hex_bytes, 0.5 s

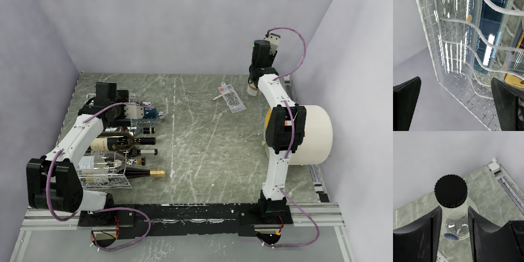R 327 714 808, 43 33 84, 89 -1 -45, 30. L -314 752 571, -3 72 70, 3 70 -72, 87. Camera 931, 3 85 52, 100 -4 0

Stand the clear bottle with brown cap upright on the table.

9908057BA80A9208A4FFF7FE8027F88057F5803001
